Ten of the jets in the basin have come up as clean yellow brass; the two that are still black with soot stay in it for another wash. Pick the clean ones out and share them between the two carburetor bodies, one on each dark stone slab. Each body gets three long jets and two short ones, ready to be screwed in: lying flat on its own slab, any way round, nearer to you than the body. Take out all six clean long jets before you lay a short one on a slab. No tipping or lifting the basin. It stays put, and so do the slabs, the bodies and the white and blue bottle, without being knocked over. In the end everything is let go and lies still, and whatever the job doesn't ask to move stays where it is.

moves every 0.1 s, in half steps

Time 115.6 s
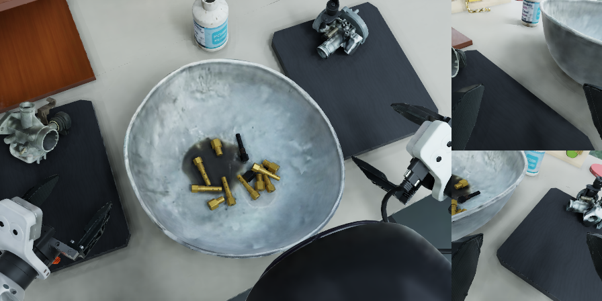C568 R551647316432534566560474575082e593637242 L457654298547523585588492454081e461643219

R501484503496496498500
R504468506490490498500
R480448507484482497500
R456438505479478498500
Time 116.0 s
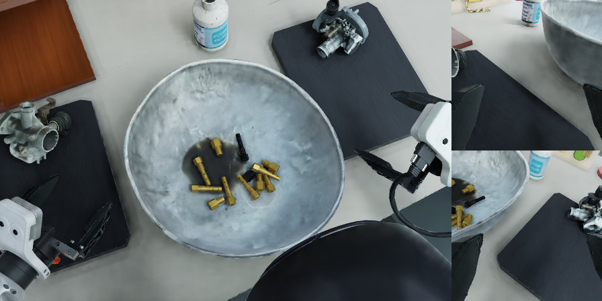C568 R548641317428538558553476581082e595634249 L457654298547523585588492454081e461643219

R434458496476480494500
R426484490476484494500
R432504486479486493500
R434520482480486491500
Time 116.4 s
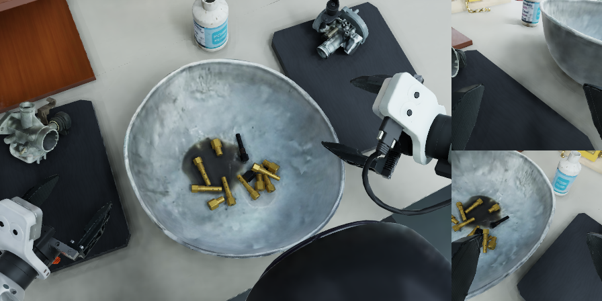C568 R535636316423546545542484589082e595630266 L457654298547523585588492454081e461643219

R432528481481486489500
R434530482481488488500e471486562
R436538481482488486500e465488561
R436544481480488485500
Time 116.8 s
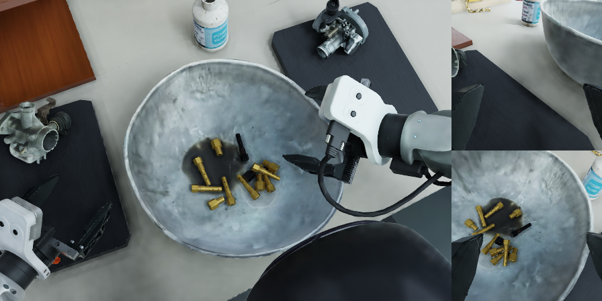C568 R522640313423554534533489594082e589629277 L457654298547523585588492454081e461643219

R440542483482490486500
R450548485481492483500
R459550489483494484500
R464546493486496487500
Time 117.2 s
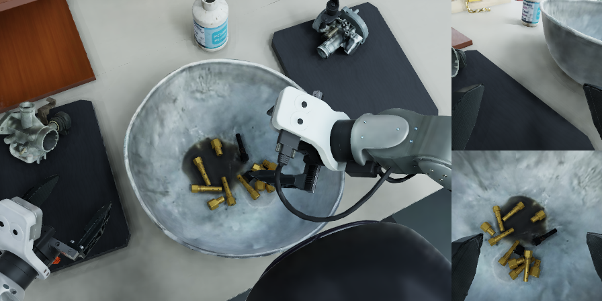C568 R512647310425563522526497596082e581630284 L457654298547523585588492454081e461643219

R471536496490496489500e475492522
R481522503495500491500e486486518
R485514504496500494500
R483512499495498496500
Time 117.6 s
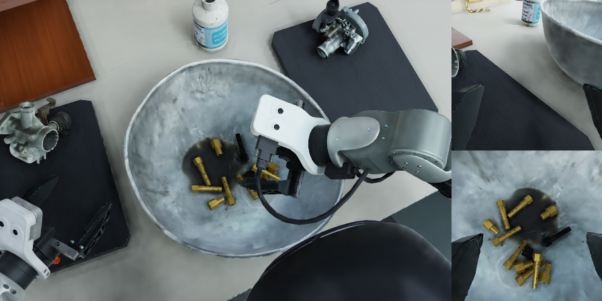C568 R509653309429568518525500597082e577630287 L457654298547523585588492454081e461643219

R483508504
R485506504499500497500
R486504507499500497500
R487504510
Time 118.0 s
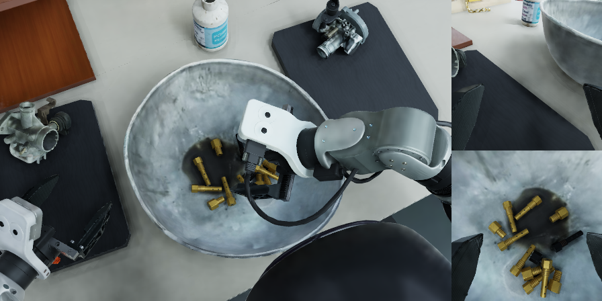C568 R507655308430570515523503597082e575630288 L457654298547523585588492454081e461643219

R490506509502502496500
R490500509e496486509
R493496510e501484509
R496492505
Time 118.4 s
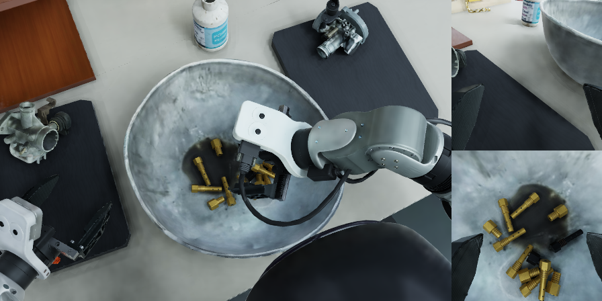C568 R506657308432572516524502597082e574629289 L457654298547523585588492454081e461643219

R494490504
R495488507
R497488507
R498492506
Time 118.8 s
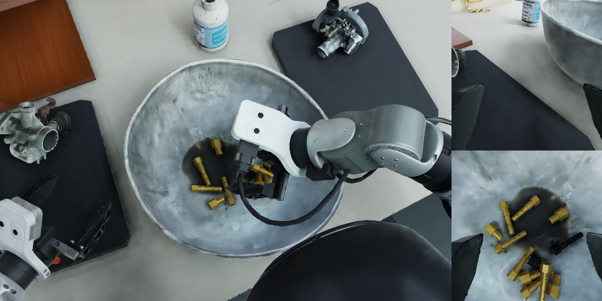C568 R506656309432571516524501597082e574629289 L457654298547523585588492454081e461643219

R498494504
R498496504
hold
hold
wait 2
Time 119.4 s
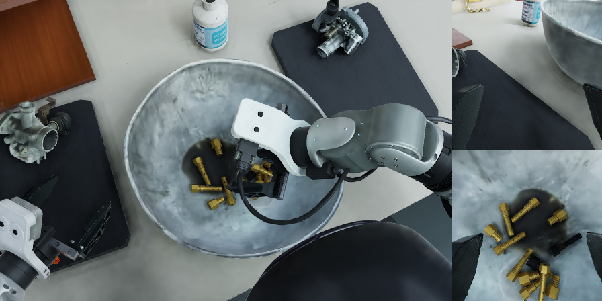C568 R506656309431571516524501597082e574628290 L457654298547523585588492454081e461643219

R494504498500494496460
R487506494498490490460
R480516487496480483460
R477526482496476479475
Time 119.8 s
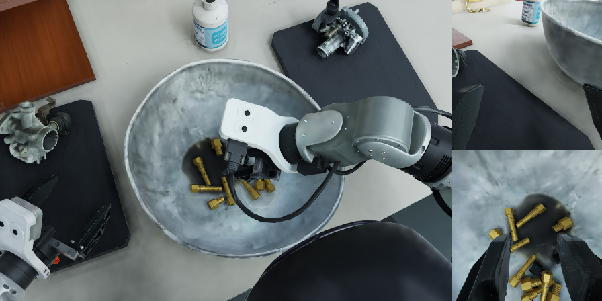C568 R502655308433574510516501599032e570626292 L457654298547523585588492454081e461643219

R487524486497482481488
R488522486497486481500
R488520486498486484500
R486518487498486484500
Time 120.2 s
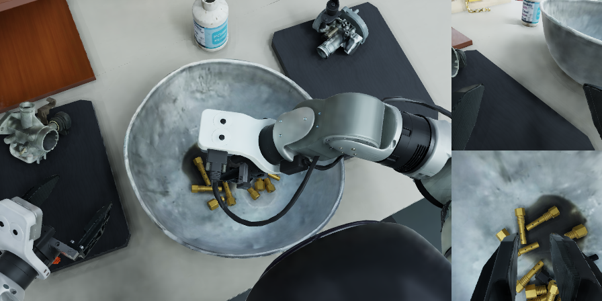C568 R499658306440580503506501600025e565623295 L457654298547523585588492454081e461643219

R491518490499488487500e477478512
R494512493500492489500e485480509
R493510491498492490500
R490510487498490490500
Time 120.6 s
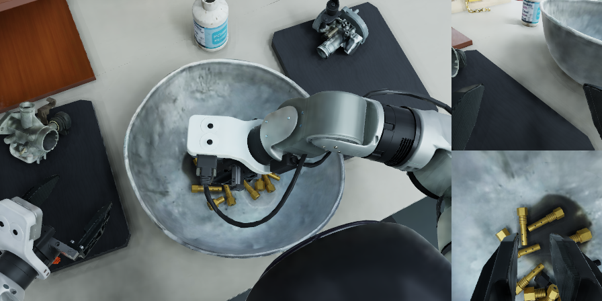C568 R498659305445583500501500600025e562620297 L457654298547523585588492454081e461643219

R488510486498488490500
R493510491499490491500
R496506498500496496500
hold
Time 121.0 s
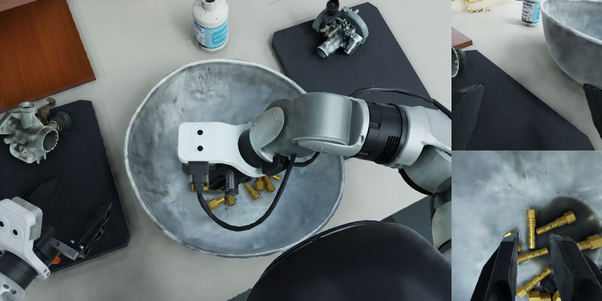C568 R497661303448585496497502600025e559619297 L457654298547523585588492454081e461643219

hold
hold
hold
hold
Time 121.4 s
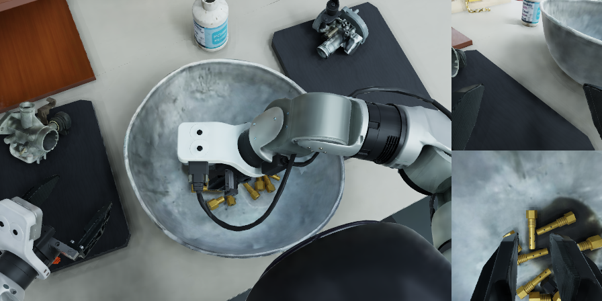C568 R497661303448585496496502600025e559619297 L457654298547523585588492454081e461643219

hold
hold
R490510498
R483522499
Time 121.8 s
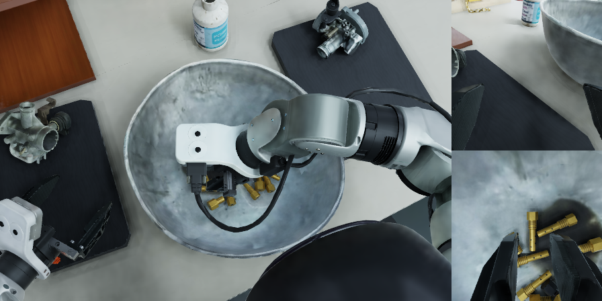C568 R495661303448585496496502600025e558620297 L457654298547523585588492454081e461643219

R478532499
R482536501
R483536499
R484532502
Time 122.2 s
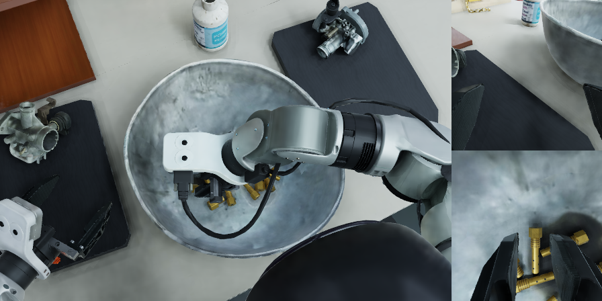C568 R491667302448585496496502600025e555622296 L457654298547523585588492454081e461643219

R490526502
R497520501
R503514499
R501508498
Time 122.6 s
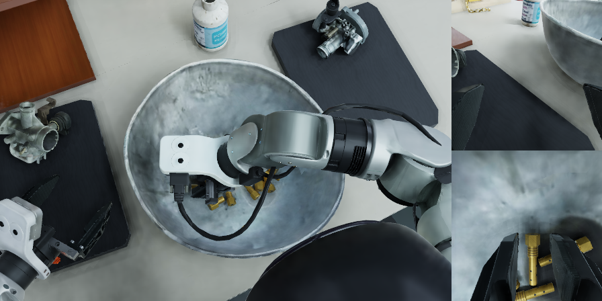C568 R491669303448585497496501600025e554623296 L457654298547523585588492454081e461643219

R501504498500500500476
R501504498501500498476
R502504496500500500489
R503504497498500499490
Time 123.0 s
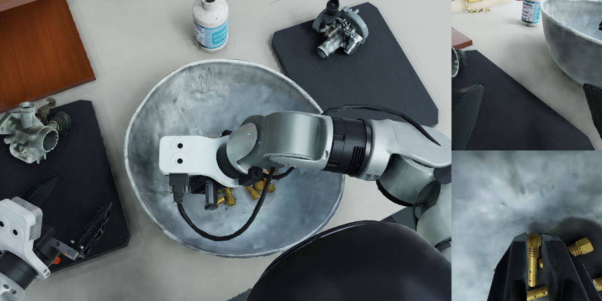C568 R490670303448585497496501600012e554623296 L457654298547523585588492454081e461643219

R503502497498500499490
R511484500
R518464503498504499490
R530440515497508501490
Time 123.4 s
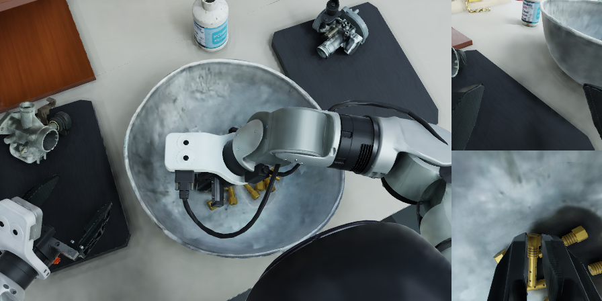C568 R493667304449586498498502600012e556622296 L457654298547523585588492454081e461643219

R535422524496512505490
R548418536498514506490
R553420538498516506490
R553430538498514504490
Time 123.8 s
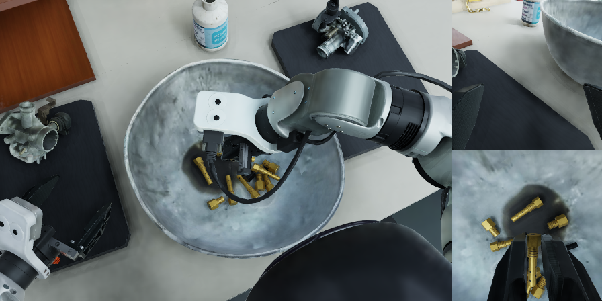C568 R503654312448586503508501600012e563615298 L457654298547523585588492454081e461643219

R549440534498514504490
R527462518498508504490
R507480505e512480498
R496490498e504486500
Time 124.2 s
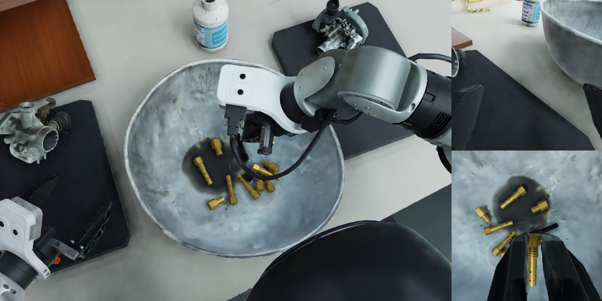C568 R508649315448585505513502599012e567611298 L457654298547523585588492454081e461643219

R496494500
R497496501
R497494501
R497494501
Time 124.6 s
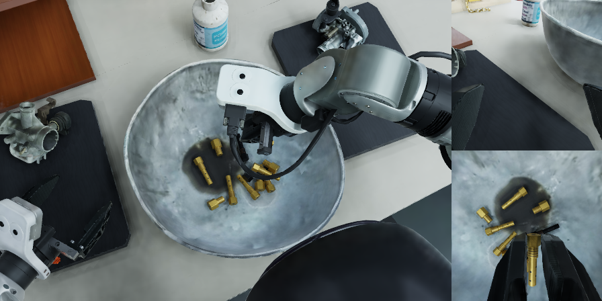C568 R508649315448585504513503599012e567610298 L457654298547523585588492454081e461643219

R499494502
R499496502
hold
hold
hold
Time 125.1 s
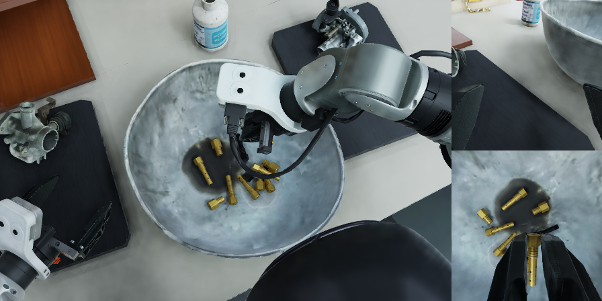C568 R508648315447585505513503599012e568610298 L457654298547523585588492454081e460643219

R508494508500502500490 L502482505495506507475
R518488514500506500490 L502464512488512512475
R526482520500508500490 L511446516482520521486
R531480524501510498490 L517440516480522522500
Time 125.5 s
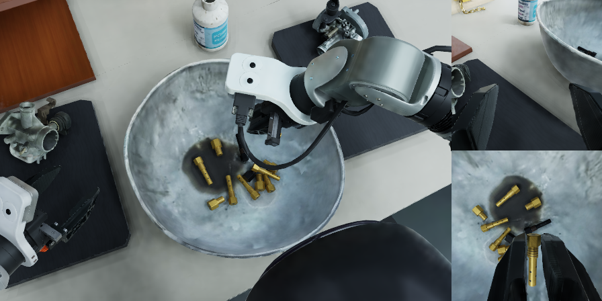C568 R511646317447585507516502599012e570608297 L457647300551533580585497447057e456638223

R536476527503512499490 L531448518477524523500
R542476529503514499490 L540460517474522524500
R546476531503516499490 L551478518474522526500
R545476532503516499490 L554490517473520528500
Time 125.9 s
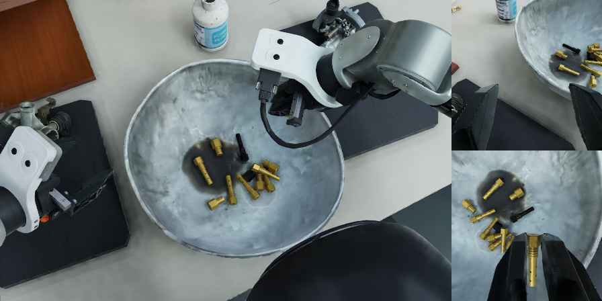C568 R518641322448585512525501597012e574604295 L465639304555551566576502435057e450628232

R547480533503518499490e523472486 L556504516474518530500
R549484534503518499490e523474486 L555512513474518530500
R548494530499516497490 L555520513474518530500
R547502527496516498490 L556524511476518531500
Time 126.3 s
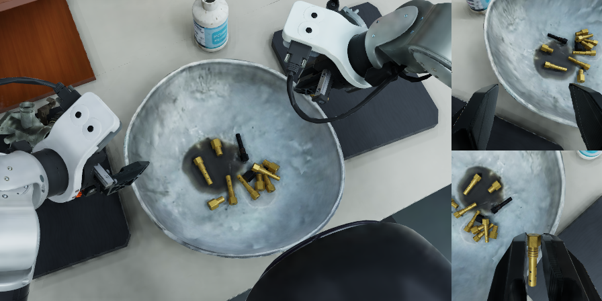C568 R526638328449584519535500594012e578600293 L477639307553569550566505425057e450621242

R552508531499516497490 L551532507475516533500
R557516535502518496490 L548534505477516534500
R552532531500516496490 L546536505477516534500
R547538531500514496490 L541540505477514534500
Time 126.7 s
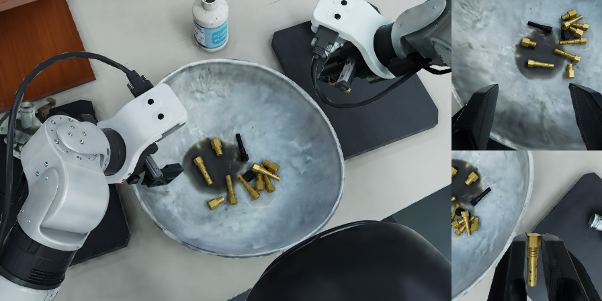C568 R534640333452584523544500590012e581601291 L488645307544584533554505416057e455617253

R542546529500512496490 L536542502479512534500
R539550526498512495490 L532542501479512534500
R534554521498512495490 L531542498480512535500
R531552520498512495490 L529538499481512533500
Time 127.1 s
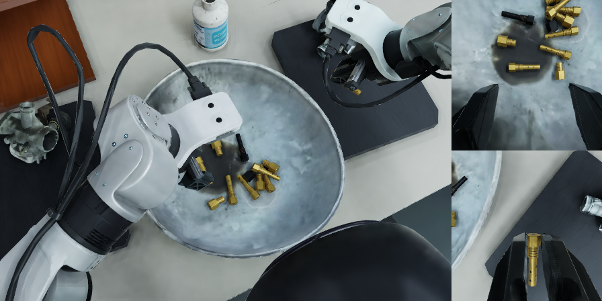C568 R540648337454585525550501587011e583603290 L496653306529594516543502410057e463614262

R520538513499506497490 L515526500490506524500
R517530512499504497490 L508518501493504521500
R514530508500504496490 L511514500494504519500
R513530506500504496490 L516512503494506519500
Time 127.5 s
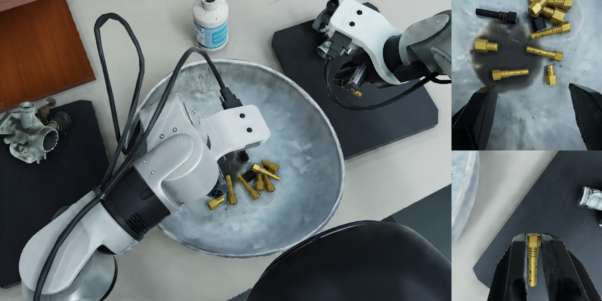C568 R541652338455585526552501585011e583605290 L500658304519598507538499407057e469612266

R511526505 L508510506496504515500
R509518504 L503502508500502511500
R510518502499502497490 L501500507501502509500
R511520500 L506498507502502512500
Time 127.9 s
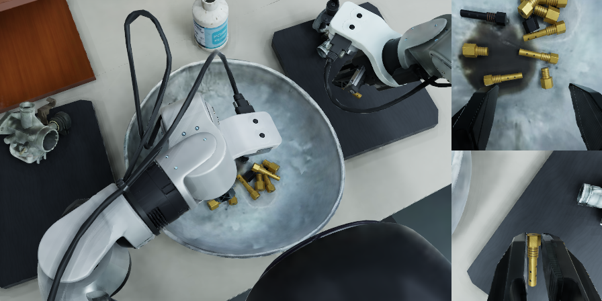C568 R542654339455585527553501585011e583606290 L502660303513599502535497406057e472612268

R510522502497504497490 L508500508502502512500
R507520503 L506502507502502512500
R510522502 L504502506500502511500
R511518500 L501496509501500507500
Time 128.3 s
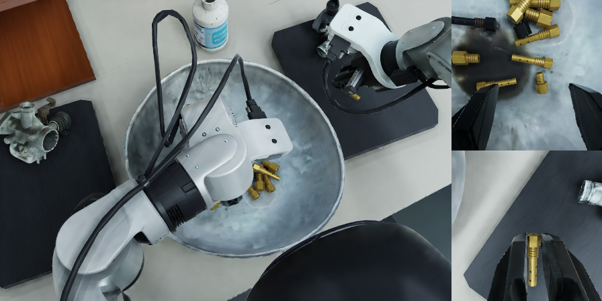C568 R542656340455585527554502584011e582607291 L504662301508600499532497405057e475612269

R511514500 L497492512504498506500
R509510499 L496492514506498502500
R508510497 L496492514506498502500
R508510497 L499490513506500502500
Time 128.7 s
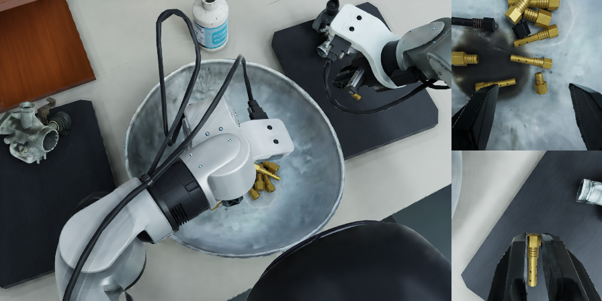C568 R543657340455585527554502584011e582608291 L504662302507600499532497405057e476612270

R508510497 L497490512506500502500
R507508499 L498492510
R504506500 L499496506
L500498504
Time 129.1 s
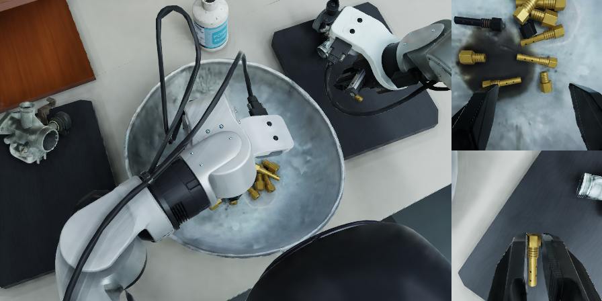C568 R543658340456586527554501584011e582608291 L503661303506600501532499405057e476611270

hold
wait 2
R502508501 L504514500502506494500
R503516503500502500490 L510530498506512487500
R501522507500504500490 L510542498504516485500
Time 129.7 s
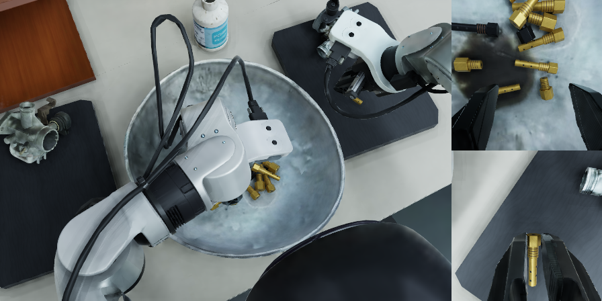C568 R544660340457586526555502584011e582609291 L504664302511599501529498404057e475614269

R501524509 L512542498504516485500
R501524509500504500490 L511538500504512491500
R501520509 L508536501502504494500
R499516508503504499490 L504526502
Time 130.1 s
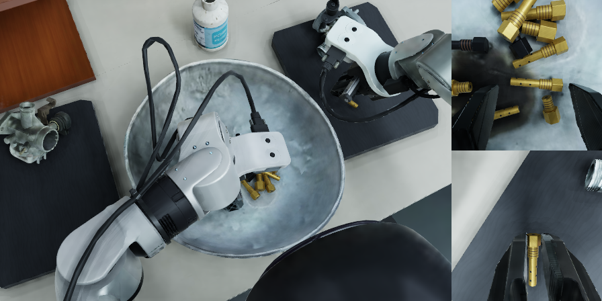C568 R543664341458587527556502583011e581611291 L506671303517599503523499403057e474619267

R499514506 L503520499
R498510506 L500512500
R496504505499502502490 L501508498
R498502504499502502514 L502506496500500500460
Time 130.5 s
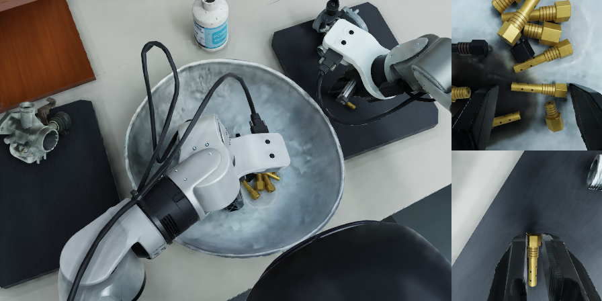C568 R543666341458587527558502582013e580612292 L506672303517599503523499403050e474620267

R499500502500500500513 L502506496500500500460
R499498502502500501509 L501504494499502502460
L502506494498502499460
L502506494498500499460
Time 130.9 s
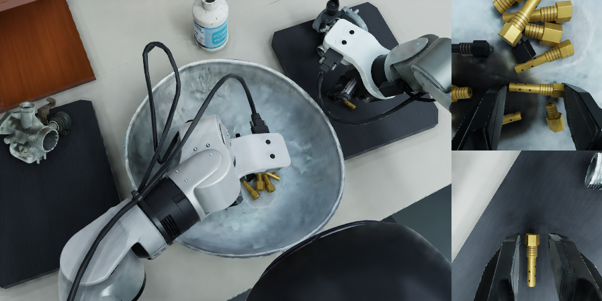C568 R543667341458587528558502581022e580612292 L506672303517599504523500403044e474620267

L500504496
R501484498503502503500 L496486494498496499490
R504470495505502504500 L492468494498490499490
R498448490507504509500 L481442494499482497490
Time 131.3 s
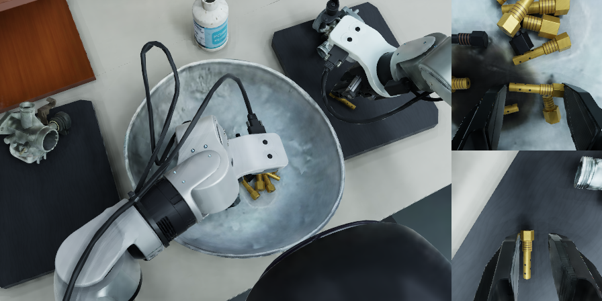C568 R545663342458585531559500581022e582611290 L504670302516599504527499404044e472619266

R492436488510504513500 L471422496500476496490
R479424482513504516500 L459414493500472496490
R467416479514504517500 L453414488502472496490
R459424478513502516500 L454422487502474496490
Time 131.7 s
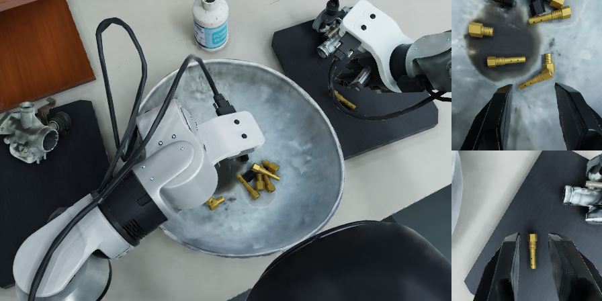C568 R542650340453579540562497579023e587606287 L496656301515599507543500410023e466612265

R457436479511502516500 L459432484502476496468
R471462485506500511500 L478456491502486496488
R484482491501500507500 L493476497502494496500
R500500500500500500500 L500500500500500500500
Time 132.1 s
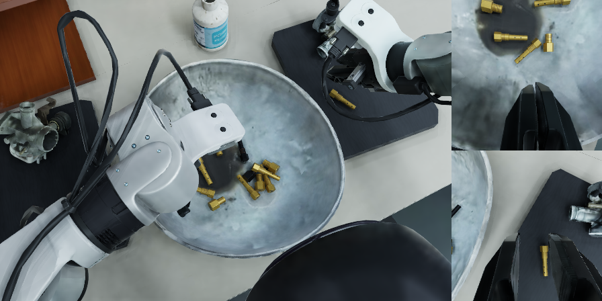C568 R538644338450575543562497578023e588604286 L492651299516598508550499413000e463608263

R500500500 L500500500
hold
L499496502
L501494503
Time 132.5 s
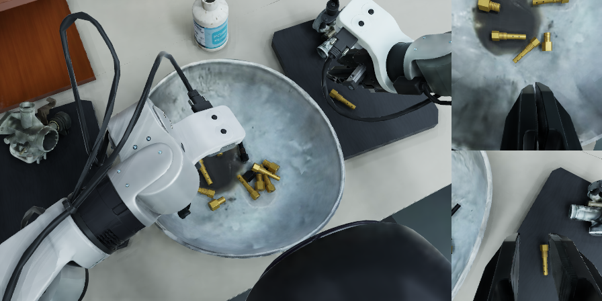C568 R538644338450575543562497578023e588604286 L492651299516599507549498413000e463608263

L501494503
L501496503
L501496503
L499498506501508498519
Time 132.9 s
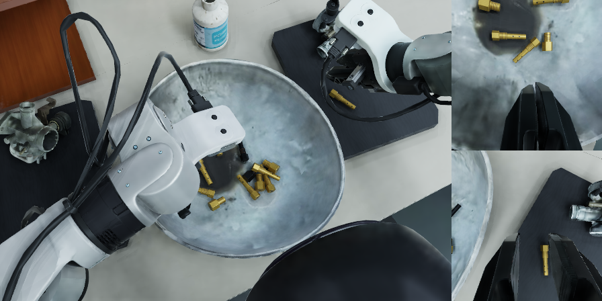C568 R538644337450575543562497578023e588604286 L492651299516598507549499413003e463608263

L498502510501516498519
L499510513499528497513
L497516512498536499500
L499518513498542499500
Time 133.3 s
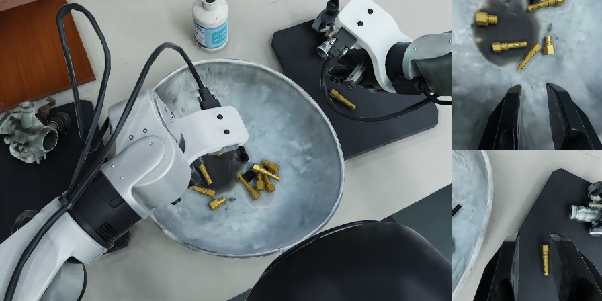C568 R538644338450575543562497578023e588604286 L493652301518598504533498406019e463608263

L500520511500544500500e498492499
L501522509500544500500e500492500
L506522502499546497500
L506520502499544497500
